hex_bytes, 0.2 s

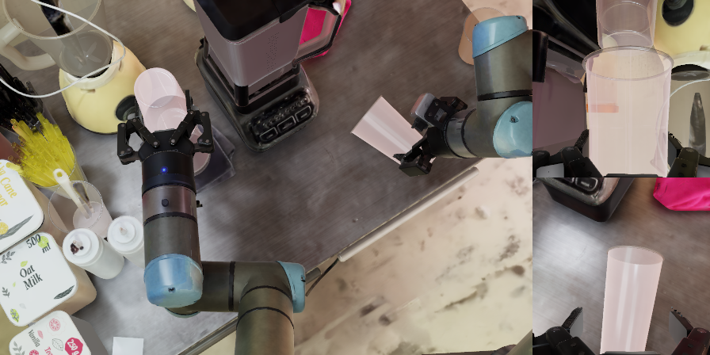R 264 1101 394, -28 91 29, 52 -11 85, 87. L -160 922 391, -13 22 97, -99 1 -14, 74. Camera 1218, 0 96 28, 100 0 0

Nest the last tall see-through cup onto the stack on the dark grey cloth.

7B184A8288627C591E0008027F280480280080728E
